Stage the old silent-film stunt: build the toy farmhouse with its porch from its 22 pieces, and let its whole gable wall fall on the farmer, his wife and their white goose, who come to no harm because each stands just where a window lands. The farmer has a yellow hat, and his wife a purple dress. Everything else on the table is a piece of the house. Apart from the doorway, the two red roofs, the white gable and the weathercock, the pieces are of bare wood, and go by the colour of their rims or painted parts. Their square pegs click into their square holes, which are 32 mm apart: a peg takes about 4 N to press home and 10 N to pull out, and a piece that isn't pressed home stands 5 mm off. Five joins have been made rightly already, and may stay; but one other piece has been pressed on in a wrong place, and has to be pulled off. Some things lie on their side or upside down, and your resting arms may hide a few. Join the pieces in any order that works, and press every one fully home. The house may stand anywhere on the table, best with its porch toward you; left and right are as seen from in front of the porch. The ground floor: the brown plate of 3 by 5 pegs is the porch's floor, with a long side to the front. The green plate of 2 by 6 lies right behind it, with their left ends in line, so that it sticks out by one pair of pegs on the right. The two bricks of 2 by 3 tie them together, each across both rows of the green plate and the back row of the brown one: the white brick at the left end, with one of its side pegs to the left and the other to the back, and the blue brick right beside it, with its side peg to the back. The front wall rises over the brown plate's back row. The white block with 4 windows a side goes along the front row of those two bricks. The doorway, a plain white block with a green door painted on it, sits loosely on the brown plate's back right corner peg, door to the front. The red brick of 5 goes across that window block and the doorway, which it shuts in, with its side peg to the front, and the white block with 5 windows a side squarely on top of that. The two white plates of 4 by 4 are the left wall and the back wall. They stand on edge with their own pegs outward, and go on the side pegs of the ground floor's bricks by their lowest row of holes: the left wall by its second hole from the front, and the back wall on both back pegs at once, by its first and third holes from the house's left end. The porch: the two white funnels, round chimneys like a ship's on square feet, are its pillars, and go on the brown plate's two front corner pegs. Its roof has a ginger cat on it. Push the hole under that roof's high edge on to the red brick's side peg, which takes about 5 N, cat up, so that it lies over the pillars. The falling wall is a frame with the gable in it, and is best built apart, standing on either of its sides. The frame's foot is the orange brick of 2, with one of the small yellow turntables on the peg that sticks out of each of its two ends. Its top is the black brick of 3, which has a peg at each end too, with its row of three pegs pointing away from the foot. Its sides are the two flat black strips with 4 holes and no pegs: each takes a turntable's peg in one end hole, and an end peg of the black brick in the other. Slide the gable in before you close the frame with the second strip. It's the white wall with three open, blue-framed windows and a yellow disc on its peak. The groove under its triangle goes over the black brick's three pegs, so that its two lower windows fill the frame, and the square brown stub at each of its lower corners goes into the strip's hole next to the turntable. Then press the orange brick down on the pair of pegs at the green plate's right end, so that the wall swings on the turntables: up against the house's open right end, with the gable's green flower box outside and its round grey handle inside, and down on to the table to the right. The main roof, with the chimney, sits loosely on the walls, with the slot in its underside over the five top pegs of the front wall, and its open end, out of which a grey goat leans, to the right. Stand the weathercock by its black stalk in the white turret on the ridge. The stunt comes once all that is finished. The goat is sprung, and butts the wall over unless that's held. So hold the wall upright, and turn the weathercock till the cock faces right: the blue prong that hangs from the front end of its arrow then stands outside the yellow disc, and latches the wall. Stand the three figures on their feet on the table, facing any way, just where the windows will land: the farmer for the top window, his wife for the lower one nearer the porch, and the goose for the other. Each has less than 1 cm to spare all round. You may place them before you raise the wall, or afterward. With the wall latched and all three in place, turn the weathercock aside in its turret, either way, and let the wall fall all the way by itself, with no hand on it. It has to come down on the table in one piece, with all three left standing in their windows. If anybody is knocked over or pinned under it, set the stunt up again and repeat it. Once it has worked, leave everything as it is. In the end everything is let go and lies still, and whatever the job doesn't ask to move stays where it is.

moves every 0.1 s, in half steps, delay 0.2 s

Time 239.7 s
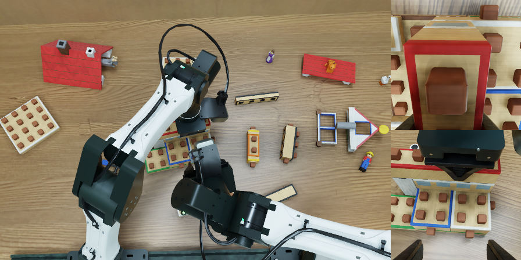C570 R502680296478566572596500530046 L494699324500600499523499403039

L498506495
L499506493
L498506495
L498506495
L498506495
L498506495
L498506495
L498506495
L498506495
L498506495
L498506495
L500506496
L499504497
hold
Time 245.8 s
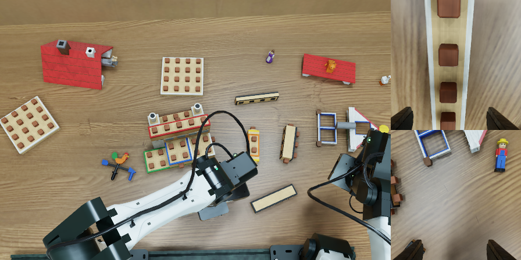C570 R587680290521590538589499454046 L506707277500600498531498405050

hold
hold
hold
L502506501
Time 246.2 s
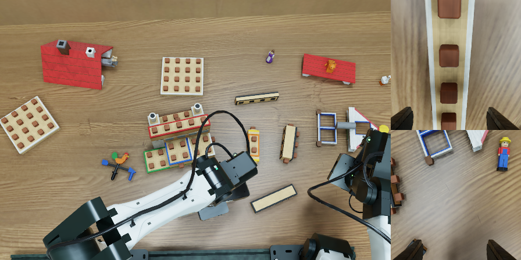C570 R586680290520590538589500454046 L506707277500600498530498405050

L501512503
L498526499
L494536498
L491532496
L491528496
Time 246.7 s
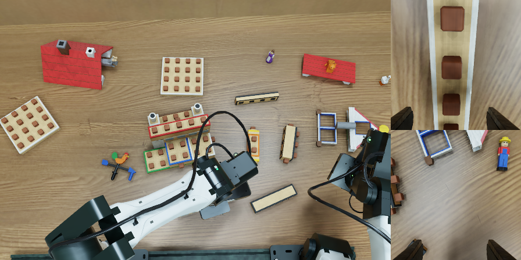C570 R586680290520590538589500454046 L507709278502600499530499405050

L494524498
L493524497
L493522495
L493520495
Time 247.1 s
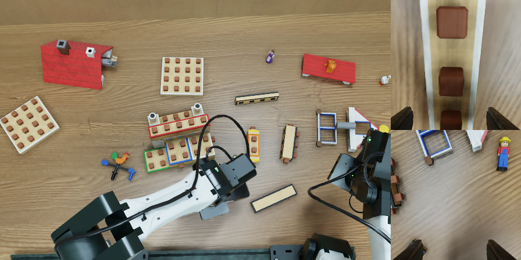C570 R587680290520590538589500454046 L507714278501600499530499405050

L493518497
L493520495
L493514495
L493510495
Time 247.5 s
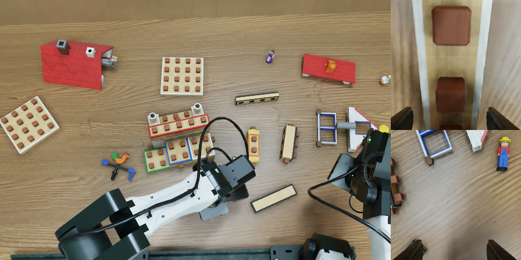C570 R587680290520590538589500454046 L507716278501600499530499405050

L493504495
L494504498
L494504498
L494504498
L494504498
L494504498
L494502498
L496502498
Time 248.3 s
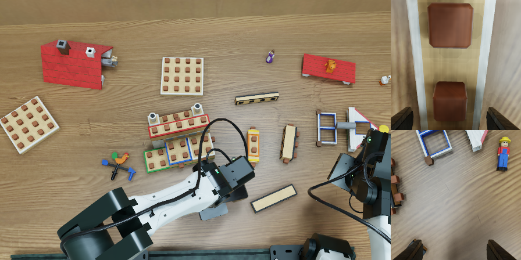C570 R587680290520590538589500454046 L507718277500600499530499405050

hold
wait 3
L500500500500500500460
L500500500501500498460
L500500500501500498470
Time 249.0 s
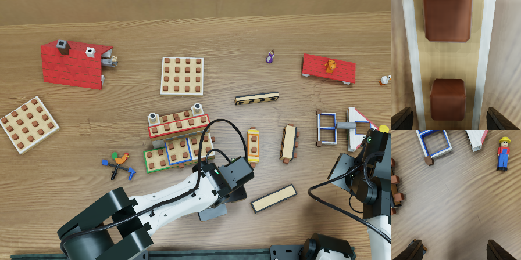C570 R587680290520590538589500454046 L506718277500600498530499405040

L500500500500500500470
L500500500500500500470
hold
hold
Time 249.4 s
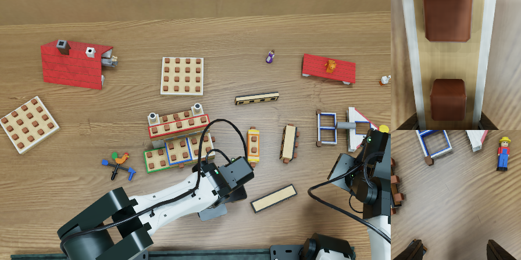C570 R587680290520590538589500454046 L506718277500600498530498405031

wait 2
L512470507505500493490
L524442514510500487490
L526420520510500487490
L530400526511500485490
L534382534511500485490
L530370537510502487490
L528370542506502492490
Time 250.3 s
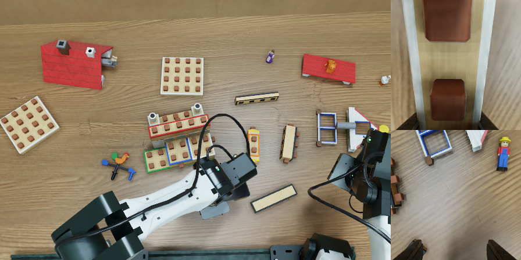C570 R587680290520590538589500454046 L507711278500600499530499405031

L525376543505502493490
L517372542505502493490
L508374534504504495490
L491382542508504497490
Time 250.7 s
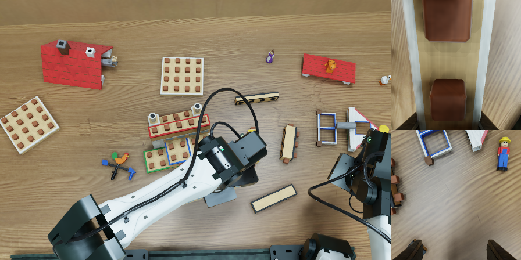C570 R587680290520590538589500454046 L509692283500600499531499405031

L481388551512506496490
R496486516505498498500 L463412563512506498490
R489470530510494496500 L451432571509508499490
R470472546513486495500 L439460583508510501490
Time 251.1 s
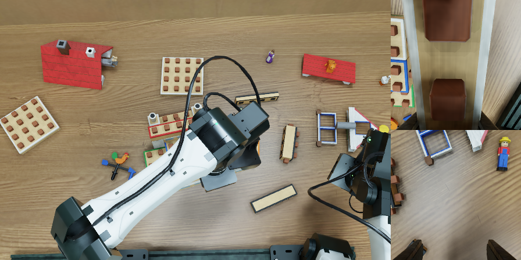C570 R587680291520590538589500454046 L507674289500600499531499405031

R454472559515482491500 L435478592506512500490
R431474567515478489500 L441496599508514501490
R418476572516476487500 L450508605509516499490
R406474569520478489500 L466522596506516500490
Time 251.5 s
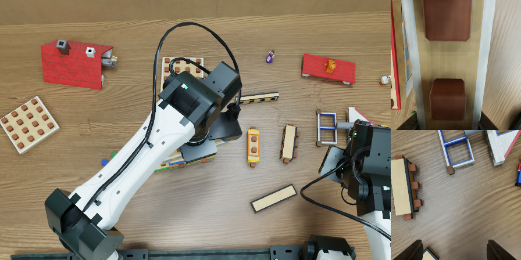C570 R581679296516589543593501463046 L498669301500600501531501405031

R400474562522478490500 L478532595507514499490
R395470549525480493500 L489548563501512498490
R390470541524482495500 L495556539494510498490
R384472528525482497500 L498546514494508498490
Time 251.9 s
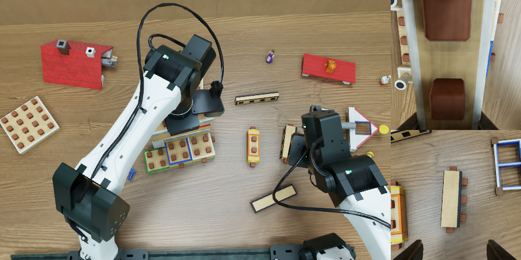C570 R564680307510586550599498483046 L490676317499600501528501404031

R383472520524484499500 L501538503494506498490
R382472507525484502500 L503520497497504497490
R382472498524484504500 L505508498
R381472485525484508500 L505502498
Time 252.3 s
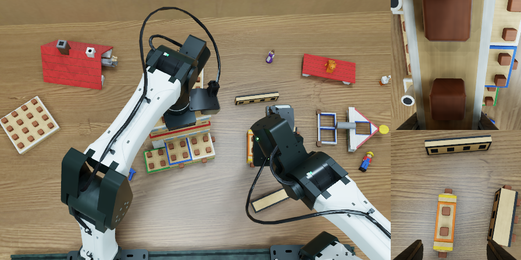C570 R540680311500580560600497503046 L488685323498600500525500403031

R381470478524486510500 L505498498
R386470467521486511500 L505496498
R391472461521488511500 L505496498
R405472462521490513500 L505496498
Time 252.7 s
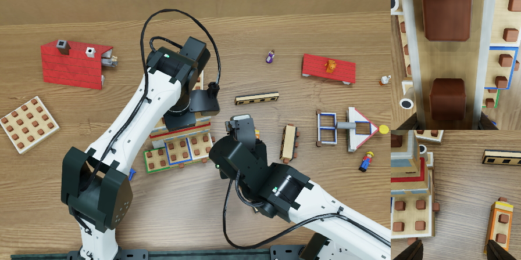C570 R522680307489575566598499518046 L488686323498600500524500403031

R421472467519492512500 L505496498
R444472479515498511500 L505496498
R459472485511500509500 L505496498
R483486493509504504500 L504496500
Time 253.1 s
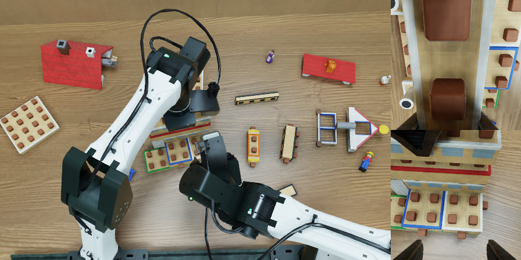C570 R504680298477569569595501530046 L488686323499600499524500403031

R500500496505504498500 L503496499
R504502500505506498500
R504502500505504498500
R503502499505504498500
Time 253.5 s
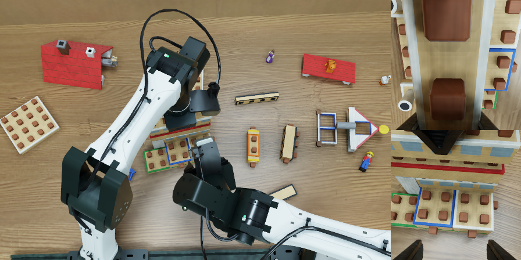C570 R501680297476568570595502531046 L489686323500600499524499403031

R503500499505504498500
hold
hold
hold
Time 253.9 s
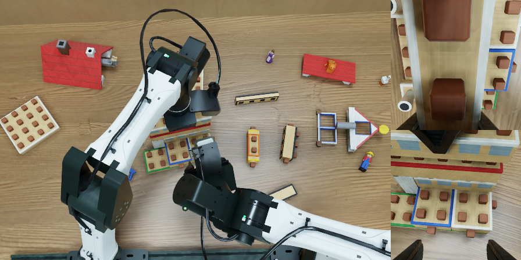C570 R502681297476567570595501531046 L489686323500600499524499403031

hold
hold
hold
hold
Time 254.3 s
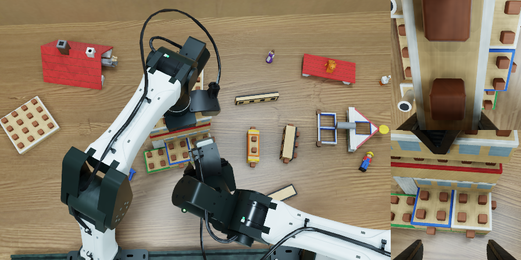C570 R502681296477567571595500530046 L489686323500600499524499403031

hold
hold
hold
hold
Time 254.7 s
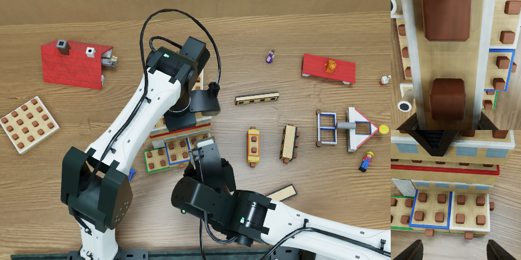C570 R502680297478566572596500529046 L489686323500600499524499403031

L500502500
L498506499
L498508499
L497510497
L499506497
L499504497
